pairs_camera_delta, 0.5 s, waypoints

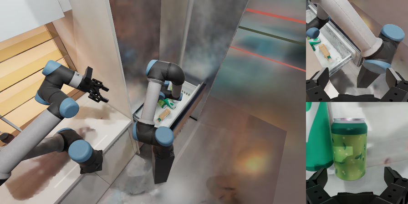R 78 -25 1598, -13 55 83, -73 51 -45, 85. L -254 -38 826, 71 39 59, 19 69 -69, 84. Camera 1381, 0 -62 -78

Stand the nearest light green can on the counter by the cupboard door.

R: position x=-11 y=+37 z=+53 rotation rx=+0.0 ry=+0.7 rz=+0.9 grip=-1 | L: position x=+0 y=+0 z=+0 grip=-1
